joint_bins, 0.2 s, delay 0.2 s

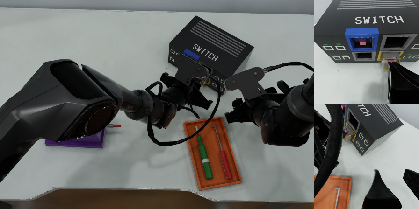R joints 23 124 -30 28 -44 -26, 349 -231 99, 70 -7 -71, 23 -92 32, 47. L joints -47 158 -93 -19 -32 13, 431 -116 41, 67 -51 -55, -61 -80 0, 0. Camera 1 0 707, 48 -1 -88, 0 -100 1

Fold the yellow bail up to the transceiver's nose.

128 128 128 128 128 128 124 128 125 133 129 130 128 0
